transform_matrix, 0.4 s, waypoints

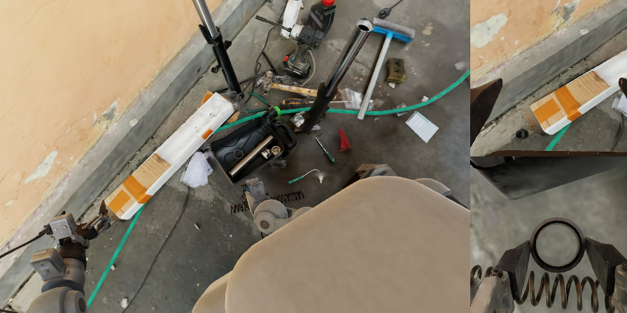R 267 -107 34, 41 -8 -91, -18 -98 1, 51. L 413 329 380, 77 -22 -60, -26 -97 2, 101. Camera 111 51 1205, 25 -15 -96, -51 -86 0
right matrix: 0.895 -0.176 0.409 0.267 -0.158 -0.984 -0.078 -0.107 0.417 0.006 -0.909 0.034; gripper: 0.051
left matrix: 0.580 -0.259 0.772 0.413 -0.139 -0.966 -0.219 0.329 0.803 0.020 -0.596 0.380; gripper: 0.101

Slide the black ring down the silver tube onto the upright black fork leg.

right matrix: 0.906 0.013 0.424 0.278 0.010 -1.000 0.011 -0.139 0.424 -0.006 -0.906 0.184; gripper: 0.035
